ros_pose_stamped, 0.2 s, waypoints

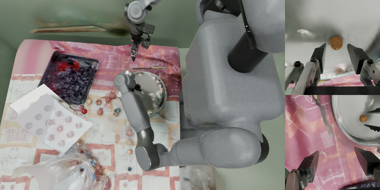R 299 -316 141, 8 21 -97, 23 95 22, 66. L 299 -163 28, -15 -27 -95, 87 -50 0, 38. Camera 261 208 1064, 0 -29 -96, -100 1 0
right_pose: {position: {x: 0.2989, y: -0.3162, z: 0.1414}, orientation: {x: 0.121, y: 0.986, z: 0.109, w: 0.028}}
right_gripper: {position: 0.0663}
left_pose: {position: {x: 0.2990, y: -0.1632, z: 0.0283}, orientation: {x: 0.854, y: 0.496, z: -0.136, w: 0.079}}
left_gripper: {position: 0.0385}

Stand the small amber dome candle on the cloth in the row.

right_pose: {position: {x: 0.2988, y: -0.3160, z: 0.1415}, orientation: {x: 0.122, y: 0.986, z: 0.109, w: 0.029}}
right_gripper: {position: 0.0681}
left_pose: {position: {x: 0.2958, y: -0.1666, z: 0.0171}, orientation: {x: 0.851, y: 0.501, z: -0.138, w: 0.079}}
left_gripper: {position: 0.0381}
